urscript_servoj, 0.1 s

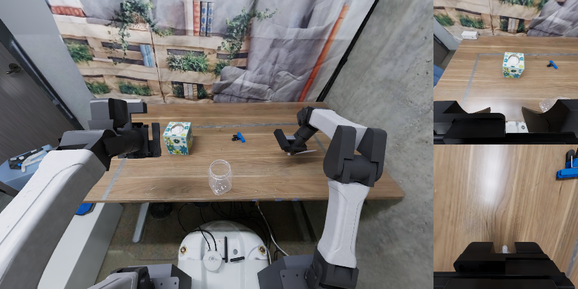R joints -12 133 112 -66 -13 -109, 471 -351 38, 12 22 -97, 98 12 15, 8. L joints 0 73 72 -40 0 0, 343 249 230, 75 -1 -66, -1 -100 0, 74. Camera -16 33 627, 69 -2 -72, -5 -100 -1
servoj([-0.2105, 2.3127, 1.9605, -1.1470, -0.2351, -1.9070]) # right
rq_move(227) # right
servoj([0.0002, 1.2724, 1.2505, -0.6993, 0.0072, 0.0049]) # left
rq_move(0) # left

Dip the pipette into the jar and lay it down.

servoj([-0.2076, 2.2396, 1.9543, -1.1465, -0.2373, -1.9197]) # right
rq_move(248) # right
